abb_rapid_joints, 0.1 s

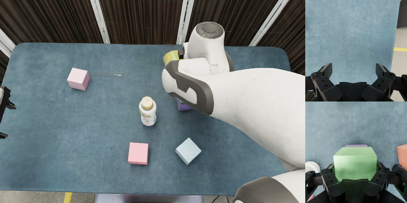R joints 8 19 1 -120 -1 139 -45, 573 -161 131, 0 0 -100, 15 -99 0, 68. L joints 8 -18 16 -145 6 128 64, 387 430 246, -1 0 -100, -100 -1 1, 85. Camera 206 -26 869, 38 1 -92, 2 -100 0
T_ROB_R: MoveAbsJ [7.7,18.9,0.8,-120.4,-0.6,139.0,-44.6], vmax, fine, tool0;
T_ROB_R: g_MoveTo 68.1;
T_ROB_L: MoveAbsJ [7.9,-17.5,16.1,-145.1,6.4,127.7,64.5], vmax, fine, tool0;
T_ROB_L: g_MoveTo 84.9;

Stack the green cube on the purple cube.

T_ROB_R: MoveAbsJ [7.7,18.8,0.7,-120.8,-0.6,139.3,-44.7], vmax, fine, tool0;
T_ROB_R: g_MoveTo 28.1;
